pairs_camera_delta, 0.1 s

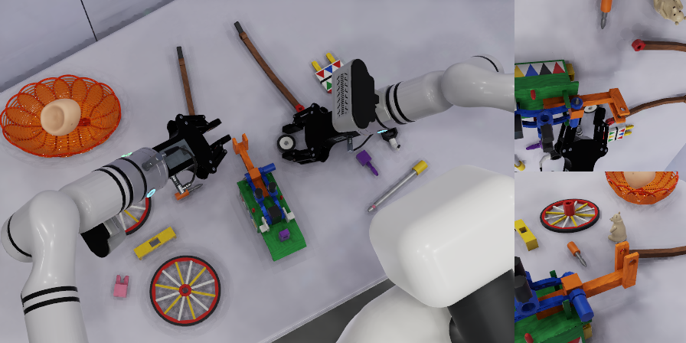R 53 -46 1276, -71 23 67, 1 -94 34, 38. L -54 -52 1116, 56 -35 75, -53 -85 0, 19. Camera 1205, 0 -33 -94

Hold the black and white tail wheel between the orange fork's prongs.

R: position x=-1 y=+0 z=+0 rotation rx=+0.1 ry=-0.1 rz=+0.1 grip=+1 | L: position x=+0 y=+0 z=+0 grip=+1
